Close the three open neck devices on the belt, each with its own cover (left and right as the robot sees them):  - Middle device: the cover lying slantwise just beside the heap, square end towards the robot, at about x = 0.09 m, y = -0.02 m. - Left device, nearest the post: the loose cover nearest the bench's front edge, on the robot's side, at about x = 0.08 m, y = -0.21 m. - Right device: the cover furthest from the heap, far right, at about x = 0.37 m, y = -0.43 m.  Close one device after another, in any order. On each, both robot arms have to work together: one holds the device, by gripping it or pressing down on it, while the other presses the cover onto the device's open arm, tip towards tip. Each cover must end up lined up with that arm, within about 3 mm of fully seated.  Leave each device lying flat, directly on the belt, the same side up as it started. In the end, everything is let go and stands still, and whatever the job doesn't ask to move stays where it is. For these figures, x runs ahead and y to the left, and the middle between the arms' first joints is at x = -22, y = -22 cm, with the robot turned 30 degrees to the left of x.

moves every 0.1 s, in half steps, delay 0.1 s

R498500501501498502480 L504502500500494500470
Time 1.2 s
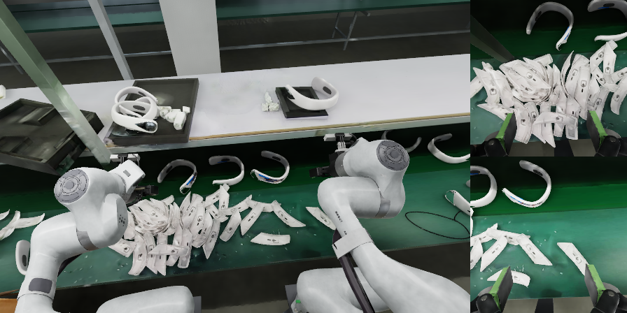C550 R575665366496587549600499508087e573623215 L410666350496587548600500507088e441623202

R496502502499498503480 L508506498498490501470
R492504502501494506482 L522514495496472500471
R488506502501490511500 L534522491494458501485
R480510504502484517500 L549534485490438503500
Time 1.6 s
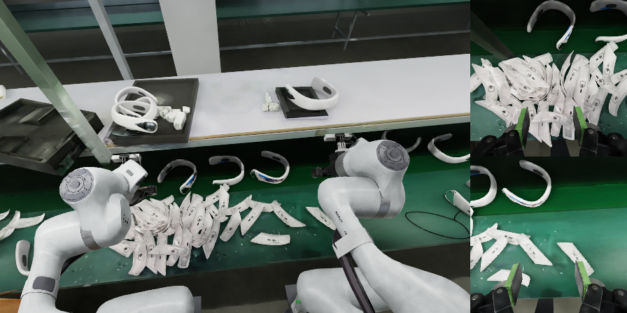C550 R575665366496587549600500509068e574623215 L412667350494588547599499514058e442623203

R470510507502478521500 L556542482491424505500
R464510508502476526500 L563550478491414505500
R460510510503474528500 L563556478495410503500
R459510513505474527500 L563560478496410502500
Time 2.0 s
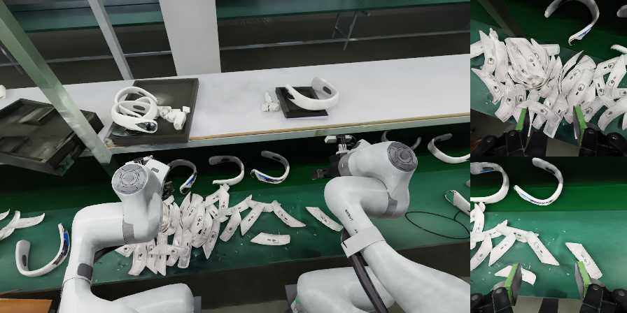C550 R572668366483586548598510518068e580623216 L424675348475590536584503553058e454623205

R460510514505474527500 L563562482500410500500
R460510514505474527500 L565564486502410499500
R460510514504474529500 L570562492504410498500
R460510514504474529500 L573566497505412497500
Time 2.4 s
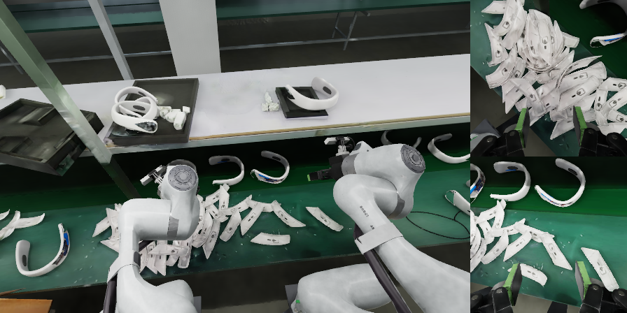C550 R568670367469583546594519528068e587623217 L433684345462589524557502582058e465625209

R463510515503476528500 L575570501506414494500
R463510515505476527500 L577576504507416492500
R463508515505476527500 L579580503509416491500
R463508515505476527500 L580584505510418488500
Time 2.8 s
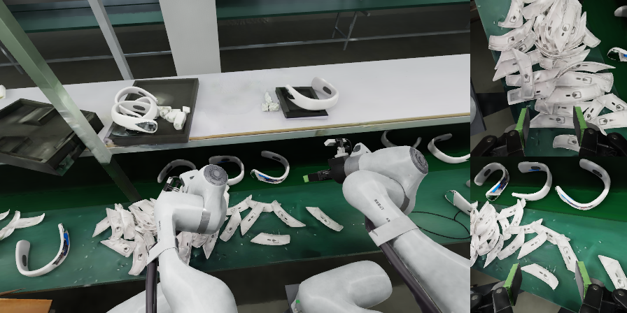C550 R564672367452577541586532540068e596623221 L445697343454589509512495599058e477626218

R463508515505476527500 L581586507511418487500
R464506517505476527500 L579590508513420486500
R464504517505476527500 L579592508514422484500
R466502518505478527500 L580596510513424482500
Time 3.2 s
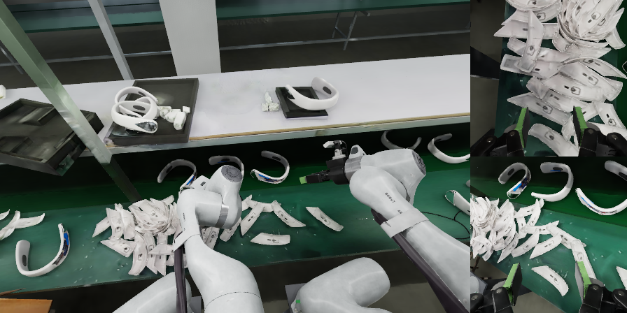C550 R560675368440571536578540549068e603624224 L455710344457590500476488596058e484626225

R469500519505478527500 L578598511515426481500
R470500520504478525500 L578602515516428478500
R472500520504478525500 L577604520518430474500
R471500518502478526500 L573606522517432473500
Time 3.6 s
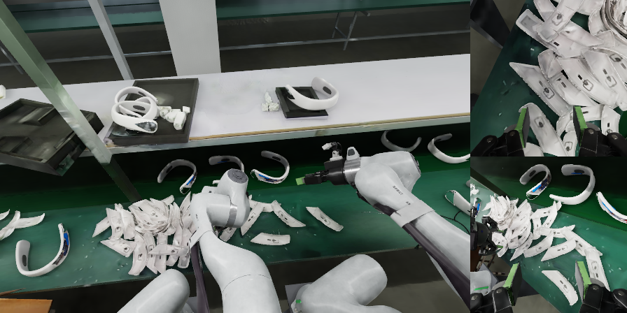C550 R555677368428563530566548557068e611625230 L466725344466594494442485580058e490628233

R473500517502478526500 L571606523518434470500
R475498513502478521500 L563596521514442472500
R477496512501480520500 L558584519513450473500
R482492509501484515500 L544560515509462479500
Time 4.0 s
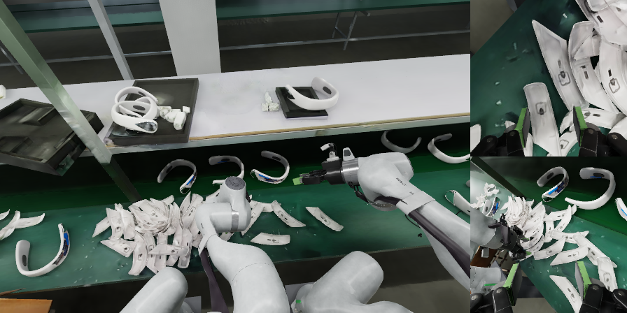C550 R552679370419554523555554564068e618625236 L476742346481598494418487556058e494629239

R489492508501488511500 L534540513507474483500
R492490506502492508500 L524520512502484487500
R496490505501496506500 L516508509502490490500
R496490505500496504500 L514504509501492493500
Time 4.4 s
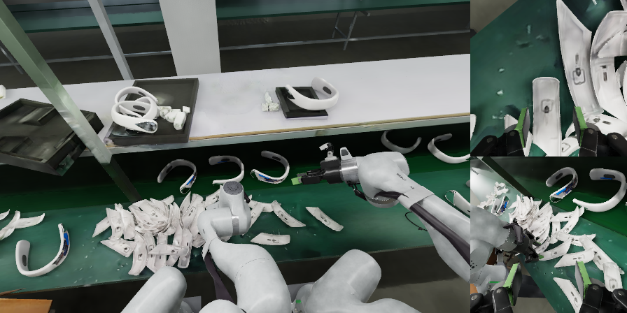C550 R550679370416551520550556566068e621626240 L480748347487599496412490546058e496630243

R497490504 L511502508501494493500
R497490504 L511502508501496493500
R498492505 L511502508501496493500
R498496505 L508502507
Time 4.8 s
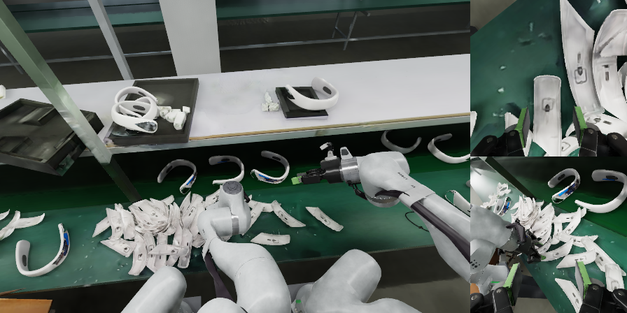C550 R550678370415549519548557567068e621625241 L481748348489599496411492544058e496629244

R499498503 L506502503
hold
hold
hold
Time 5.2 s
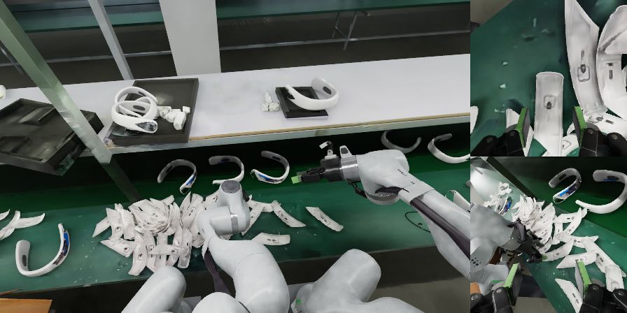C550 R550678371415550518548557567068e621624242 L481748348491599496410494543058e495628245

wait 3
L496506502
L496512502
L496530502
L495546503
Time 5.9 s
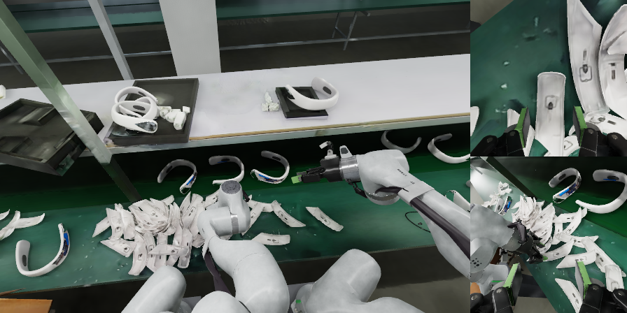C550 R550678371415550518548557567068e621624242 L482750348491600496410494543058e496629246

L491564505499504503500
L490576507499506503500
L490568510499506503500
L488558511499506503500
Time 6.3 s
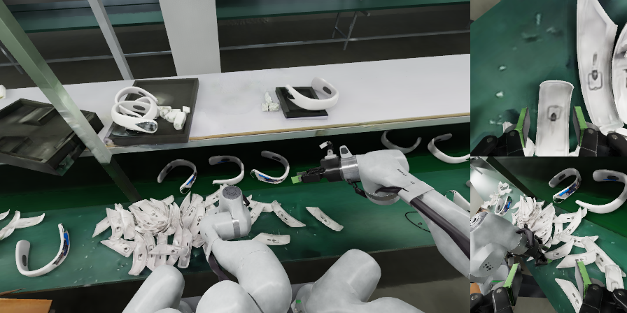C550 R550678371415550518548557567068e621624242 L482759347492600495410494542058e498630250

L487538514500506504500
L487524514500506504500
L486512512503506505500
L484508513503506505500
